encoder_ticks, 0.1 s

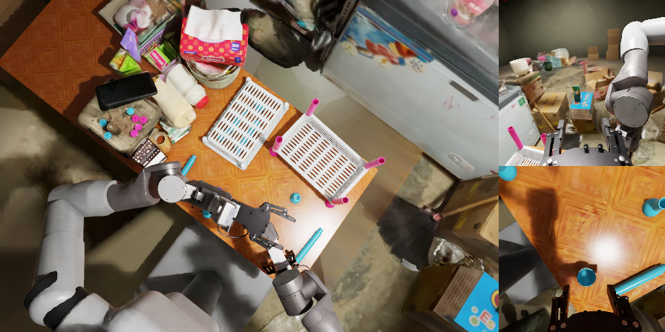R joints 87 47 -115 -122 103 53 -29, 293 -105 81, 9 16 -98, 86 -51 0, 59. L joints -22 41 31 -124 -43 25 -33, 360 -46 362, 22 -97 -9, -97 -21 -8, 59. Camera 346 38 1150, 11 8 -99, 60 -80 0
3042,2582,737,657,3218,2655,1713,59,1794,2518,2397,638,1560,2334,1678,59

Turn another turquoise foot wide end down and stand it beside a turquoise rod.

3052,2577,726,658,3219,2651,1715,60,1794,2518,2397,638,1560,2334,1678,60
